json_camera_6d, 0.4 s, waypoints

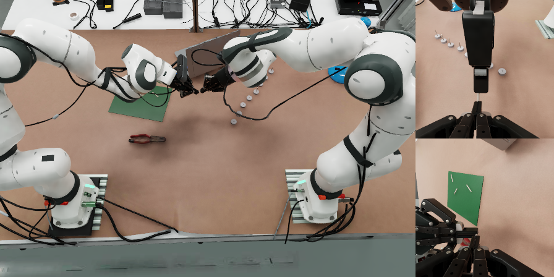R -21 -220 1074, -72 29 63, 69 29 66, 3. L -56 -216 1093, 69 28 66, 1 91 -41, 2. Camera 1076, 2 -40 -91
{"right": {"position": [-0.021, -0.220, 1.074], "rotation": [-0.009, -0.912, 0.409, 0.695, 0.289, 0.659], "gripper": 0.003}, "left": {"position": [-0.056, -0.216, 1.093], "rotation": [0.719, -0.290, -0.631, 0.012, 0.914, -0.406], "gripper": 0.002}}

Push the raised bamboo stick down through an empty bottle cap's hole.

{"right": {"position": [-0.020, -0.219, 1.074], "rotation": [-0.011, -0.914, 0.406, 0.694, 0.285, 0.661], "gripper": 0.000}, "left": {"position": [-0.056, -0.216, 1.092], "rotation": [0.719, -0.294, -0.630, 0.017, 0.913, -0.407], "gripper": 0.021}}
